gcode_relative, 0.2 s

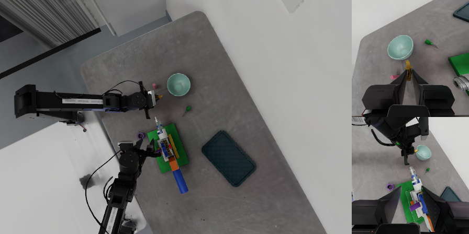R 295 21 186, 49 47 -73, 85 -44 29, 49. L 416 192 100, 70 -1 -72, -29 -91 -28, 10. Camera 413 -17 936, 5 10 -99, 88 -47 0

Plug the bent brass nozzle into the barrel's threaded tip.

T1 G91 G1 X0.0 Y0.0 Z0.0 A0.0 B0.0 C0.0 S49.7
T2 G91 G1 X-5.4 Y-0.8 Z4.1 A5.1 B-2.7 C-5.8 S0.0
